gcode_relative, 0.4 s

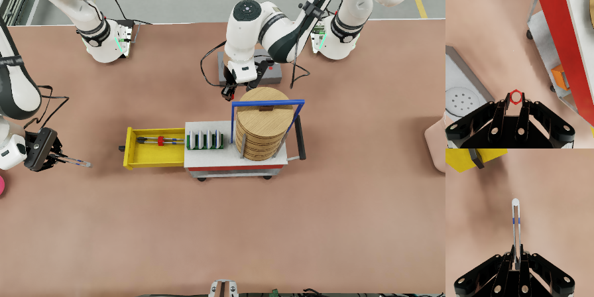R 563 -548 137, -2 15 -99, 97 -25 -6, 16. L 315 37 137, 6 -12 -99, 89 -44 10, 32. Camera 829 27 933, -35 -2 -94, 0 100 -2

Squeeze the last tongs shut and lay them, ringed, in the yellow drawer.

T1 G91 G1 X-27.0 Y40.0 Z28.6 A2.9 B-0.5 C6.9 S0.0
T2 G91 G1 X4.0 Y-36.0 Z27.3 A-9.6 B7.2 C9.1 S0.4
